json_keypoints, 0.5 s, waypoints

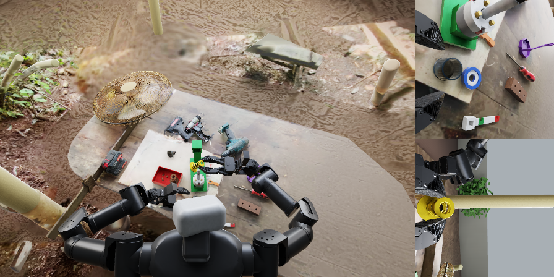R 442 -7 273, 1 99 13, 100 -1 -1, 33. L 341 51 45, 14 -76 -63, -99 -17 -1, 67. Camera -123 -17 1357, 55 -2 -83, 0 -100 2
{"right": {"points": [441.2, -125.8, 257.1, 416.0, -6.6, 273.3, 468.9, -7.2, 272.9]}, "left": {"points": [324.1, 142.6, 120.8, 297.8, 43.4, 44.7, 383.9, 58.4, 45.6]}}

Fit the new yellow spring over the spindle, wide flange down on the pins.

{"right": {"points": [452.4, -120.1, 289.6, 435.9, -2.6, 269.0, 455.9, -1.4, 269.5]}, "left": {"points": [324.3, 142.5, 120.9, 297.6, 43.3, 44.8, 384.4, 58.4, 45.7]}}
